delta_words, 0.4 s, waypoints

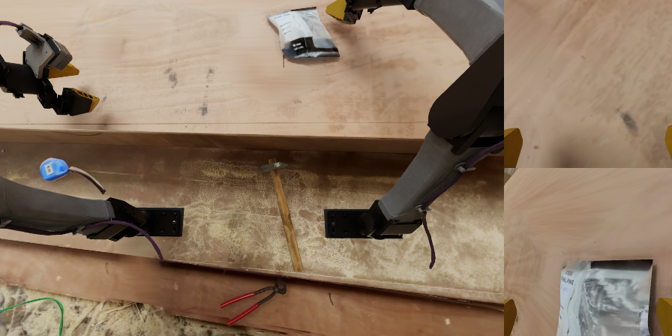R 172 400 497, -72 50 48, 65 72 24, 93. L -426 432 286, 46 80 38, 62 2 -78, 93. Camera 616, -1 98 17, 100 1 0

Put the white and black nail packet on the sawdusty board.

R left 49 down 23 near 23 cw 1 tipright 1 L right 8 up 9 near 5 tipright 3 open 1
